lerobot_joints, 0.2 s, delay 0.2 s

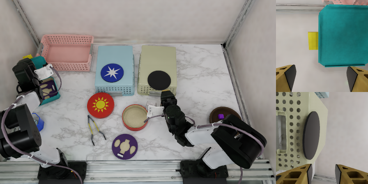R joints 45 82 14 52 34 -84, 313 -143 135, 97 14 -21, 20 7 98, 31. L joints 22 89 46 22 -6 89, 427 485 183, 83 41 -37, -33 -17 -93, 65. Camera -170 -2 969, 51 -2 -86, -1 -100 1
{"right_j1.pos": 44.5, "right_j2.pos": 81.8, "right_j3.pos": 14.2, "right_j4.pos": 52.4, "right_j5.pos": 33.8, "right_j6.pos": -83.7, "right_grip.pos": 33, "left_j1.pos": 21.9, "left_j2.pos": 89.0, "left_j3.pos": 45.8, "left_j4.pos": 21.8, "left_j5.pos": -5.9, "left_j6.pos": 88.6, "left_grip.pos": 69}

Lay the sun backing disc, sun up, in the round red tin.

{"right_j1.pos": 44.5, "right_j2.pos": 93.2, "right_j3.pos": 12.3, "right_j4.pos": 65.9, "right_j5.pos": 34.8, "right_j6.pos": -81.9, "right_grip.pos": 32, "left_j1.pos": 21.9, "left_j2.pos": 89.0, "left_j3.pos": 45.8, "left_j4.pos": 21.8, "left_j5.pos": -5.9, "left_j6.pos": 88.6, "left_grip.pos": 71}
